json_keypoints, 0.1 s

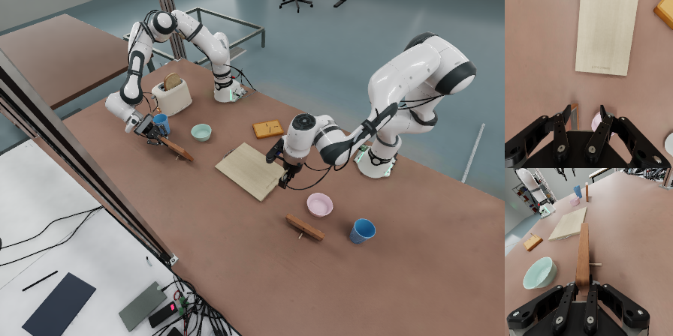R 571 -444 73, -23 71 -66, 95 2 -31, 23. L 473 262 204, -2 -6 -100, -100 -2 2, 66. Camera 1017 493 1056, -48 -37 -80, -60 80 -1
{"right": {"points": [599.5, -529.1, 152.9, 551.0, -444.4, 79.9, 591.9, -443.5, 66.4]}, "left": {"points": [475.3, 269.5, 323.3, 429.5, 261.5, 204.5, 515.8, 262.8, 202.5]}}

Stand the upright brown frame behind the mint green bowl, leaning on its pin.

{"right": {"points": [597.8, -530.4, 153.4, 531.1, -445.8, 86.5, 609.5, -443.9, 61.3]}, "left": {"points": [475.6, 269.4, 323.5, 429.9, 261.5, 204.8, 515.7, 262.8, 202.7]}}
